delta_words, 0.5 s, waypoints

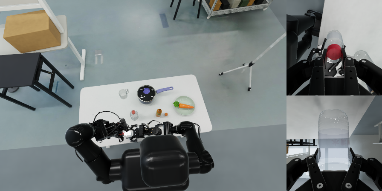R -148 1189 176, -91 41 0, 0 0 -100, 64. L -177 1083 162, 11 99 5, -38 -1 93, 30. Camera 1272, -1 92 40, 100 1 0

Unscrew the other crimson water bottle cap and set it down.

R tipaway 0 close 41 L left 44 down 116 away 6 cw 28 tipright 1 close 30
